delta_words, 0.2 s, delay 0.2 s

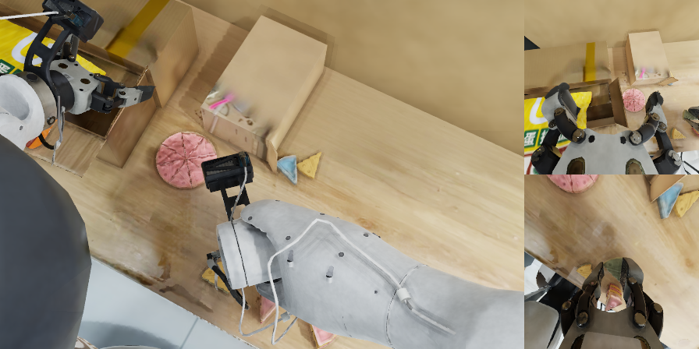R -17 903 263, -9 93 34, 96 0 27, 29. L -207 750 467, 48 56 68, 82 0 -58, 120. Camera 965, 0 93 37, 100 0 0

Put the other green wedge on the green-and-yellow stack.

R left 21 up 3 near 29 tipaway 0 close 11
